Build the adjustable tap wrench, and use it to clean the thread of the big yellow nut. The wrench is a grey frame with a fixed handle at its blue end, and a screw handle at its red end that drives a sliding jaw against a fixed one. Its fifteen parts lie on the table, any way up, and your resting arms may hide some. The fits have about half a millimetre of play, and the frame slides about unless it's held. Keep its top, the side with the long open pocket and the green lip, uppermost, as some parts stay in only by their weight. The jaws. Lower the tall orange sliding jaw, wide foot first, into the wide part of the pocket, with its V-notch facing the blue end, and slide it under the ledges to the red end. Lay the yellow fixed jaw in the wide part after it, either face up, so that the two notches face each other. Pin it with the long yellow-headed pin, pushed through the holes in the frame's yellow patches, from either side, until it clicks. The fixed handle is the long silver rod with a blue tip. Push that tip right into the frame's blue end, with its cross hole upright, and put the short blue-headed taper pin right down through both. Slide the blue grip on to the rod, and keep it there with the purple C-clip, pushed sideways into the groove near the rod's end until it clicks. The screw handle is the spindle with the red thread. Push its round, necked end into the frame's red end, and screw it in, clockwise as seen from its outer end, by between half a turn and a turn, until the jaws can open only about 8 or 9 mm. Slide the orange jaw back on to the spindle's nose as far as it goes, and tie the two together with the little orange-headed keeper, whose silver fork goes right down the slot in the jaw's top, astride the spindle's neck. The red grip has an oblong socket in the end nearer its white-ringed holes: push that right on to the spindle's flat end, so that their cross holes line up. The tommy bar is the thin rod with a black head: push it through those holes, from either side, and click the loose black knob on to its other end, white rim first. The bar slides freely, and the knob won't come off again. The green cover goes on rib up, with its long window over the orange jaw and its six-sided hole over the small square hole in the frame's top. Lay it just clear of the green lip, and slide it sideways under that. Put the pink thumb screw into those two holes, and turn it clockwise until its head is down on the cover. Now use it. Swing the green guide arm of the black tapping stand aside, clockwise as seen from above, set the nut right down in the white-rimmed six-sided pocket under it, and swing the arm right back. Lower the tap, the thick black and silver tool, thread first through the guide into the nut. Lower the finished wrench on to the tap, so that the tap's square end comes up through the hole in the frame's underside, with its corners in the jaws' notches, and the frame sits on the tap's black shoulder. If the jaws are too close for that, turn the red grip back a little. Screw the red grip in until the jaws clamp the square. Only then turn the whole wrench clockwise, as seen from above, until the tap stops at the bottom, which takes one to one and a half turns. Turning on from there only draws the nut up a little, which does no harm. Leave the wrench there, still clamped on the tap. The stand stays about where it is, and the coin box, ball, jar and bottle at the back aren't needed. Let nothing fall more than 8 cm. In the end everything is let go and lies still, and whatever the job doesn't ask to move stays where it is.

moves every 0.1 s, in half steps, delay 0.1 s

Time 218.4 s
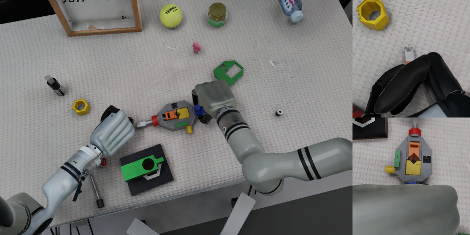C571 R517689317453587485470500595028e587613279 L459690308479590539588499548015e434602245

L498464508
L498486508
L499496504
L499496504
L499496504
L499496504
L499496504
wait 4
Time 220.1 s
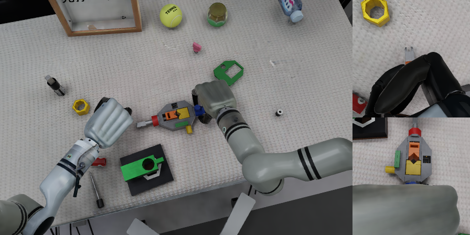C571 R517689317453587485470500595028e587613279 L461683310496595531577483562015e431597246

L528486503489480470490
L531484501489480469490
L535484500489482469490
L536484503489482469490
L540484504489482469490
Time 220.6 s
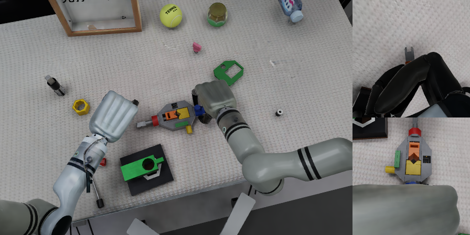C571 R517689317453587485470500595028e587613279 L469679310519596523558470576015e431596247

L541484502489482470490
L543486500489482469490
L545486501489480469490
L546488499489480469490
L546488499489482469490
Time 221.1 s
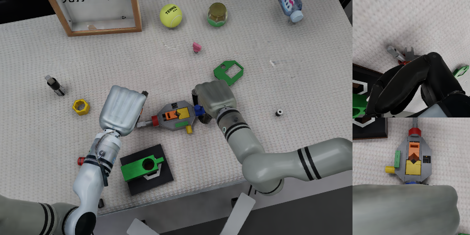C571 R517689317453587485470500595028e587613279 L479674311542589519534465587015e432597247

L543490500489482469490
L541492500490480467490
L539494499488480466490
L535496498487482468490
L521500497494490482490
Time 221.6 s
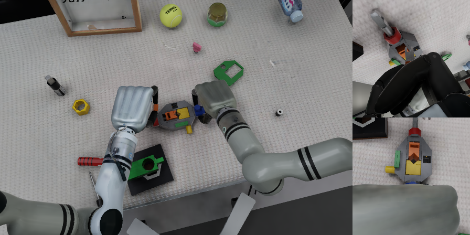C571 R517689317453587485470500595028e587613279 L489671312562575521508467594015e434601246

L519504497494490482490
L521504499492486475490
L519502498492490482490
L515506497492490484490
L515508497491488477490
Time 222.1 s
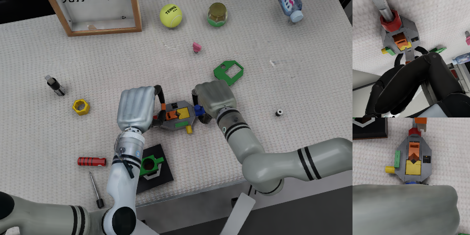C571 R517689317453587485470500595028e587613279 L494671313572565524493473596015e436605245

L513510497493488480490
L509512498493488480490
L509514498492486475490
L507514498492488482490
L505508495496494491490
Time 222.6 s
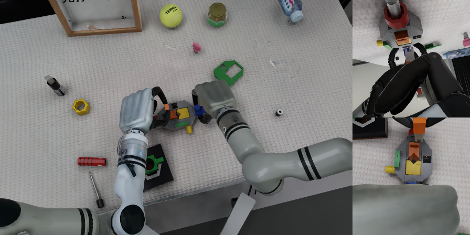C571 R517689317453587485470500595028e587613279 L496674313581551529477482596015e437609243

L505504497
hold
hold
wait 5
L503504497
L503508495501500496490
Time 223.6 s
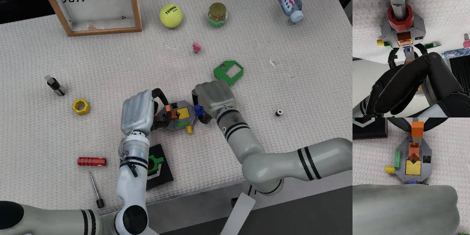C571 R517689317453587485470500595028e587613279 L497674312582549530475483595015e438611242

L503506497
L499504498
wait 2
L500502498
L500504498500502498490
L500508500
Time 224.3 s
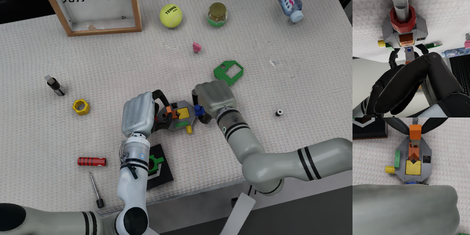C571 R517689317453587485470500595028e587613279 L497675312583547530475483595015e438612241

L498512500
L500512500
L502512499
L500514498
L501518496
